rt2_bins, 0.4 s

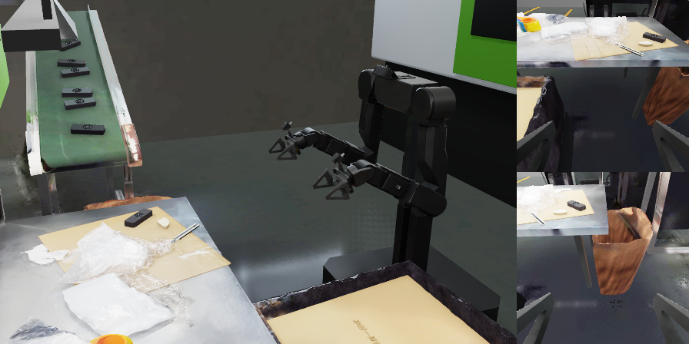R 557 -224 149, 93 1 -38, 0 -100 -2, 99. L 556 230 155, 94 0 -35, 0 -100 1, 99. Base. Camera 1329 1805 860, -30 -89 -34, -95 32 0

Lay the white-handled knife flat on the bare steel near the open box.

0 128 128 138 128 127 128 3 128 128 139 128 126 128 3 128 128 128
